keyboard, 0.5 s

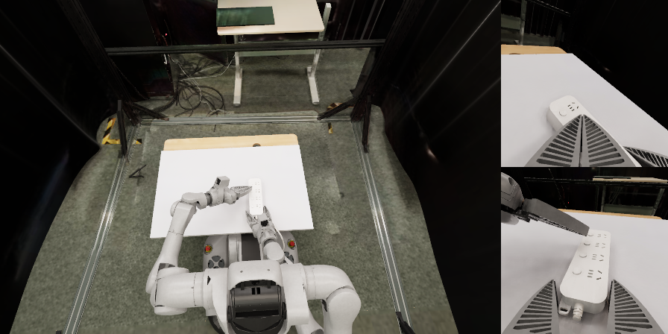R 20 1275 481, -23 54 81, 96 0 27, 86. L -12 1230 584, 77 47 43, 62 -41 -67, 0. Camera 1294, -1 87 50, 100 1 0

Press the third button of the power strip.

R> r27 s4 z34 L> a56 r57 s3 z62
